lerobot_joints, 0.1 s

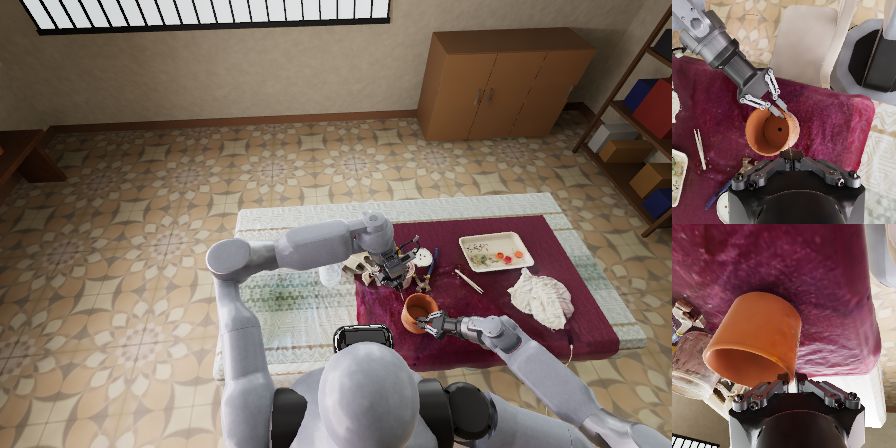R joints -146 21 91 128 -141 7 34, 324 -242 87, 43 61 -66, -89 42 -18, 9. L joints -46 -78 60 -92 -25 6 73, 363 -178 243, -9 -33 -94, -30 91 -29, 2. Camera -116 49 1173, 63 -4 -77, -7 -100 -1
{"right_j1.pos": -145.8, "right_j2.pos": 20.6, "right_j3.pos": 90.8, "right_j4.pos": 127.9, "right_j5.pos": -141.3, "right_j6.pos": 7.5, "right_j7.pos": 33.5, "right_grip.pos": 10, "left_j1.pos": -45.9, "left_j2.pos": -77.8, "left_j3.pos": 60.4, "left_j4.pos": -91.7, "left_j5.pos": -25.3, "left_j6.pos": 5.7, "left_j7.pos": 72.8, "left_grip.pos": 2}

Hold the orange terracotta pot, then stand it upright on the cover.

{"right_j1.pos": -146.2, "right_j2.pos": 20.3, "right_j3.pos": 90.1, "right_j4.pos": 128.2, "right_j5.pos": -141.3, "right_j6.pos": 7.4, "right_j7.pos": 32.7, "right_grip.pos": 37, "left_j1.pos": -46.4, "left_j2.pos": -78.0, "left_j3.pos": 60.8, "left_j4.pos": -91.7, "left_j5.pos": -25.4, "left_j6.pos": 5.7, "left_j7.pos": 72.5, "left_grip.pos": 0}
